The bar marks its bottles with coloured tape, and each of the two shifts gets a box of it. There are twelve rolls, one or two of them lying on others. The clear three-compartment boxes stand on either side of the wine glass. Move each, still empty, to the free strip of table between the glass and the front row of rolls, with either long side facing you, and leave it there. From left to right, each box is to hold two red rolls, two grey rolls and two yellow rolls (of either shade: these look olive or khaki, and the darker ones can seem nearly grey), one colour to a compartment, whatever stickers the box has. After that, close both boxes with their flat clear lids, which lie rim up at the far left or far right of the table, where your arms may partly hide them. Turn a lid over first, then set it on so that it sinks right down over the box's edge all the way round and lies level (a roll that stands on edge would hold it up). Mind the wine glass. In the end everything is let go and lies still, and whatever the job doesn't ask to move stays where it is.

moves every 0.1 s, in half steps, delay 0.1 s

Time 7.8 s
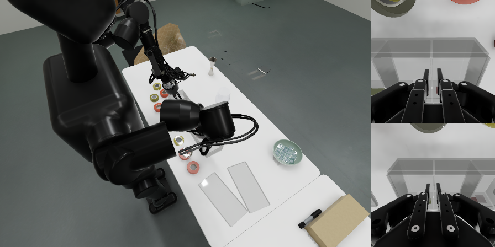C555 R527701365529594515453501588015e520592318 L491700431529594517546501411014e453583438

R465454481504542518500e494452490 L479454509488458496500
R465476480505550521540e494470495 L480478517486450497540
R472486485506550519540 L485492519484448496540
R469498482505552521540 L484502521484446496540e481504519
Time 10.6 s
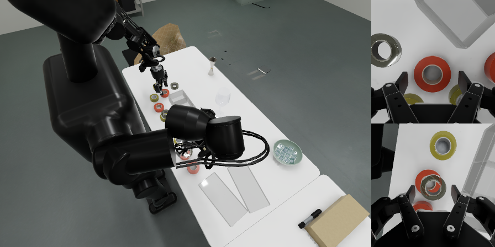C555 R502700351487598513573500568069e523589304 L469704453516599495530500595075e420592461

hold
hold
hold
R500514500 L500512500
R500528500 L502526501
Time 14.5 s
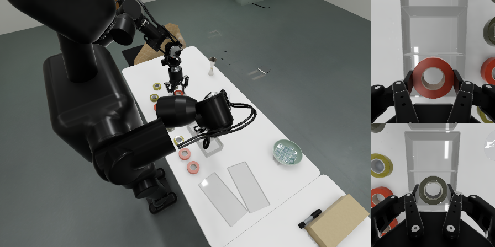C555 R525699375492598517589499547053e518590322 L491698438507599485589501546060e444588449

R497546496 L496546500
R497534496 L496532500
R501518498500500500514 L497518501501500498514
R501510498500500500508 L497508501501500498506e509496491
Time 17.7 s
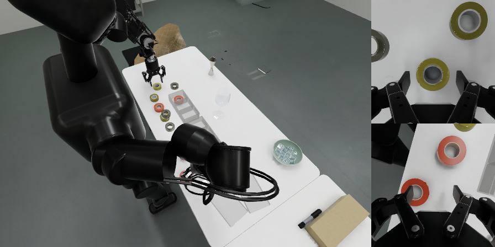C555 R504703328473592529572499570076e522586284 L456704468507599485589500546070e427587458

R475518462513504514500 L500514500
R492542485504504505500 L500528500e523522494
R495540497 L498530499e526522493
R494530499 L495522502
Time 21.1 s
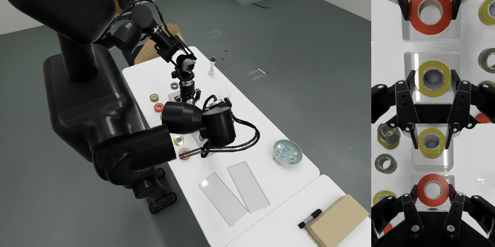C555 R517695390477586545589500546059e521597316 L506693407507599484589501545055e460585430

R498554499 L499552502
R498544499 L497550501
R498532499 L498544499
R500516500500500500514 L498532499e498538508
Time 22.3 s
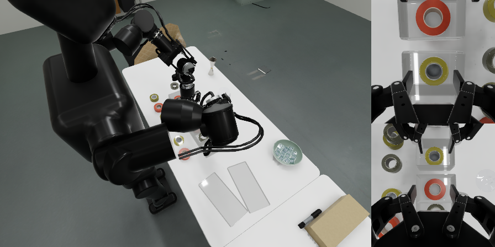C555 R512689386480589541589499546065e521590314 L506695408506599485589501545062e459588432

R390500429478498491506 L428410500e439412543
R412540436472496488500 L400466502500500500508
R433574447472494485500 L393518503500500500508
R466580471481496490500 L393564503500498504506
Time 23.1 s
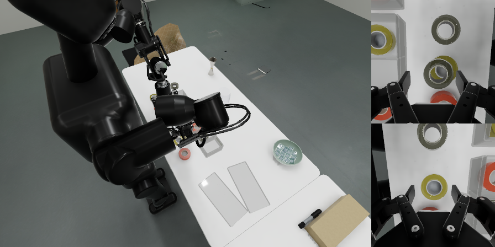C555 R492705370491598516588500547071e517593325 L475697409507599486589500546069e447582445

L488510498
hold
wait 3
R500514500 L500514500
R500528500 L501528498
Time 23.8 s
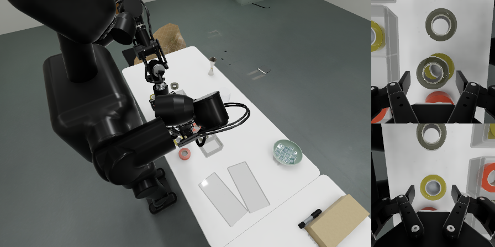C555 R492705370492598516588500547071e517593326 L473700409507599486589501546069e447585446

R498528499 L500528500
R496522498 L497522501
R498512499500500500460 L499512502499500497460
R498506499500500500460 L499504502500500500460
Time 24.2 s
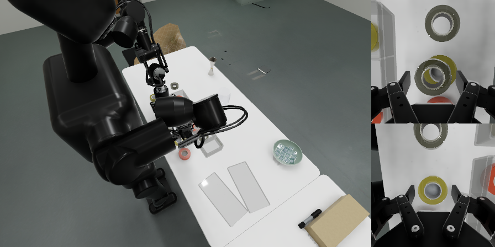C555 R492710370492598516588500547065e517596327 L474705409507599485589501546063e448588445

R500502500500500500460 L497500501500500500460
R500502500500500500460 L499500502500500500460
R500502500500500500460 L499500502500500500460
R500502500500500500460 L499500502500500500460
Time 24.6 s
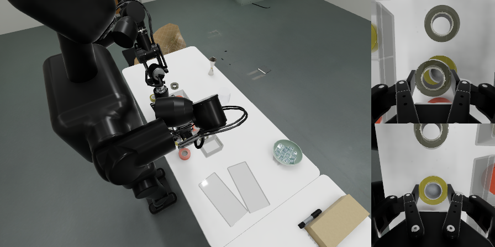C555 R492710370492598516588500547055e517596327 L473705408507599485589500546053e448588446

R500464500 L503466504
R500426500 L504432505
R538406497 L543422522
R572404488e495400457 L573428538
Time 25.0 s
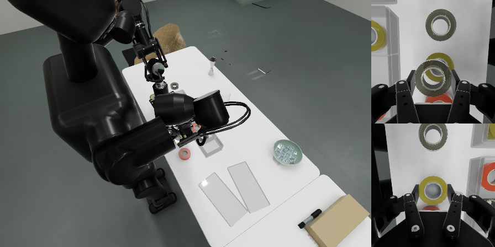C555 R492701369491598516588501547055e517590324 L474697409506599484589502546053e446583446

R609436478e496424455 L602464555502502496490
R628468475 L609498559
R636498469 L583516548
R631512469 L558520535
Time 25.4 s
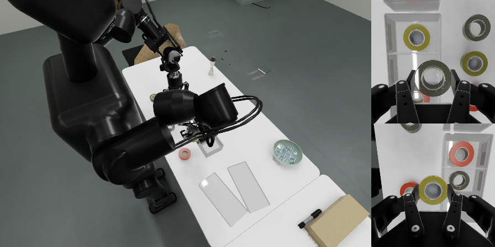C555 R513691364491598516587500549055e518578316 L492691420507599484589501545053e449580443

R601518471 L527514517
R575518478 L508506506
R537512490
R512506495
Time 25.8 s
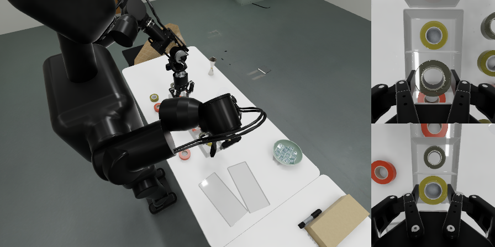C555 R532694360492598516588499548055e520582313 L498693423507599485589500545053e452584441

hold
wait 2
R498520499 L501522498500502500490
R499542497 L501542498
R497554496 L496554498
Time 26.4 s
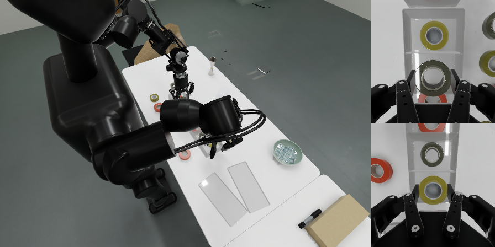C555 R533696360492598517588499547055e520584313 L498696423507599485590500544053e452586441

R497558496 L498554499
R496546498 L498544499
R496534498 L498532499
R500518500499500502514 L499516502500500500514
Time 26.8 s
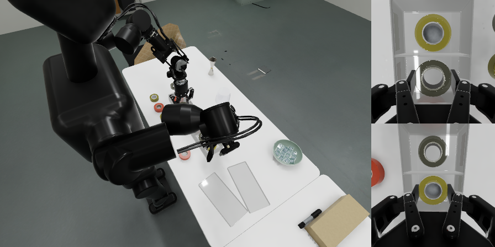C555 R532706359492598516588500547055e521591315 L498705422507599485590501544053e454593440

R501508498499500502508 L500506500500500500508
R504474500500500500506 L504472502500500500506
R506446501 L505446503
R509414505 L509414505
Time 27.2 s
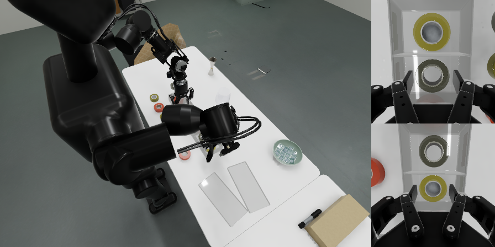C555 R532705359490598516588501547062e521590315 L497704423506599484590501544061e454592440

R504398505 L506398501
R457416487503494499500 L456426493
R410444469504488500500 L404464486
R381480460505484503514 L368492481
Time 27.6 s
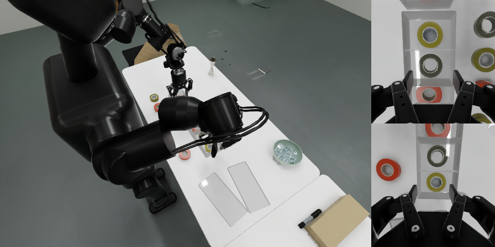C555 R527689357490598516587500550062e519578310 L492689422508599485590500544061e448579443

R380502462507480504514 L367502482499498502500
R397548473505476507509 L378536495499496502515
R417584486505476507500 L392568509500496500515
R440590489502482505500e522580523 L434578515499498502510
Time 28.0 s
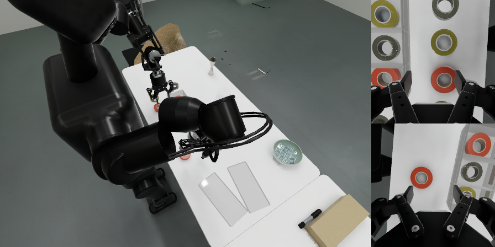C555 R506693352486597520578498562076e519576306 L468693421509599486589499545070e437576451

R456574493502486505500e516572517 L473576517
R482540500501494503500 L499544515
R493514496 L495514506
hold
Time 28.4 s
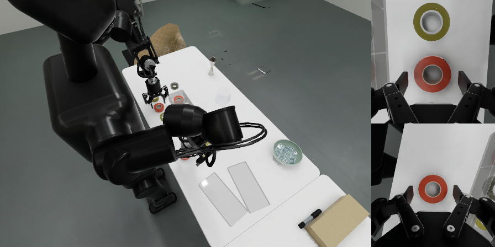C555 R499705351482596520573500568076e522588310 L462704424507599485589500546075e437585453

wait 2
R500514500 L503514499
R501528498 L503528499
R498528499 L501526498
R498522499 L498520499
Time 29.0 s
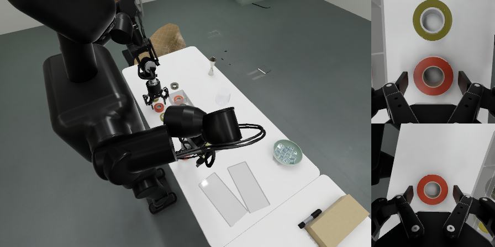C555 R499708351482596519573500568076e522590311 L462708424507599485589500546075e438587453

R497512501500500500460 L501510498500498500460
R498504499500500500460 L501504498500498500460
R500500500500500500460 L503500499500500500460
R500500500500500500460 L502500501500500500460
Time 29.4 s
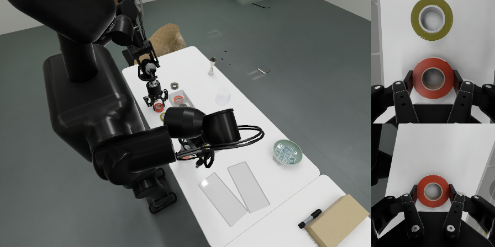C555 R499710351482596519573500568059e522592311 L462709424507599485589500546060e439589453

R500500500500500500460 L502500501500500500460
R500500500500500500460 L500500500500500500460
R500462500 L500470500
R501424503 L500440500
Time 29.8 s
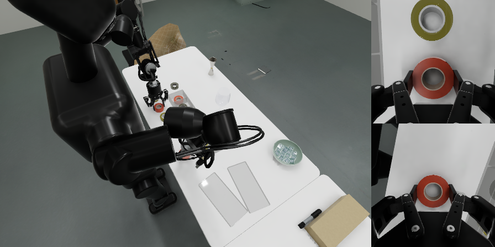C555 R498709351482596519573501568059e522591311 L462709423507599485589501546060e438588453

R520404540503506499490 L519414510
R535404570503512499490e487442491 L535404519
R552436604504518497490e489480521 L570430534
R559472621504522497490 L594460545502502496490
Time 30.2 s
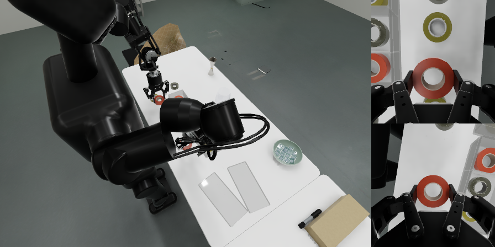C555 R502693359482596520578502563059e520581310 L466693426506599484589502546060e435577452

R555500624502522496490 L603492549
R551516622501522498490 L601510548501504498490e550540483
R538520596500516500490 L574518536
R526518570500512500490 L553518528
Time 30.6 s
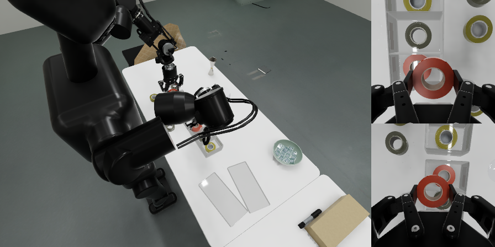C555 R514692383487596523587500550059e518586322 L485691435507599485590501544059e441579449

R511510535500506500490 L523512512
R502504513 L507504504
hold
hold
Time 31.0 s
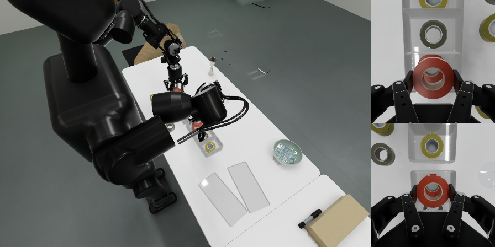C555 R516694389488596523589500546059e515591328 L490693438507599485590500544059e445583448

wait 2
R499516502 L501516498
R498532504 L500532500
R497542501 L496540500
R498542499 L497540501
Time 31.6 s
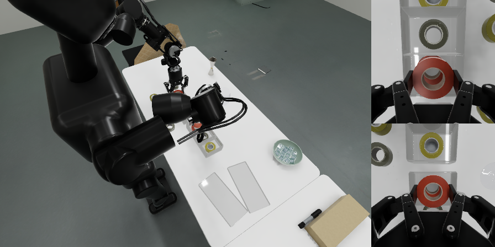C555 R516698390487596524589500546059e515594329 L490697438507599485590500544059e446586447

R499534497 L498532499
R498524499 L500524500
R500512500500500500514 L499512502500500500514e513504489
R500506500500500500507e504512493 L499506502500500500506e513496489
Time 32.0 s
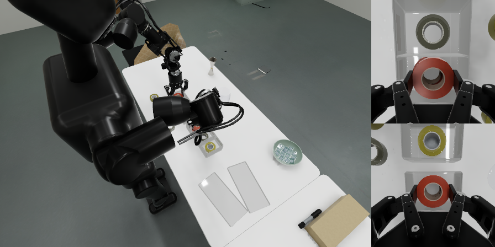C555 R516704390487596523589501546060e515598330 L490703437507599484590501544060e447590447

R504480500e506494488 L503478506
R505458503 L506456505
R507430504 L506430505
R504414505 L503416504
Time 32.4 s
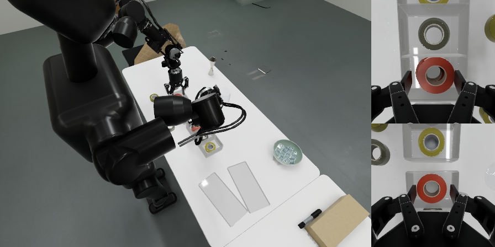C555 R516699390487596523589501546065e516596328 L490698438506599484590501544065e447586446

R453426496506498501500 L498444530501480498500
R402446485511498501500 L490476558501460498500
R371482480511498506505 L479506570502450501505
R370504486511498506505 L481522571502448501505
